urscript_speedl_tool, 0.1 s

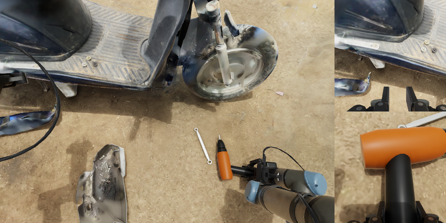R 371 966 120, -46 85 24, 20 -17 97, 41. L -422 464 308, -10 79 60, 98 0 18, 25. Camera 1008, 0 91 41, 100 0 0

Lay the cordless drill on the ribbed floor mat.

speedl(in_tool([0.223, -0.005, -0.069, -0.13, -0.01, 0.30]), a=5) # right
rq_move(255) # right
speedl(in_tool([0.000, 0.000, 0.000, 0.00, 0.00, 0.00]), a=5) # left
rq_move(181) # left
